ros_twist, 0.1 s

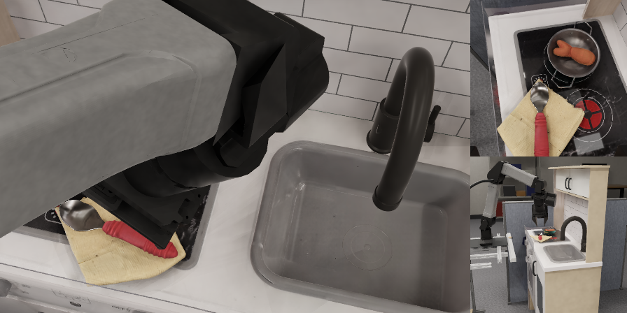R 316 -77 169, 17 59 -79, 98 -22 4, 40. Camera 98 -205 632, 52 12 -85, 23 -97 0

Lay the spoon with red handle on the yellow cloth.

twist: {linear: {x: -0.022, y: -0.060, z: 0.046}, angular: {x: -0.13, y: -0.04, z: -0.12}}
gripper: {position: 0.040}
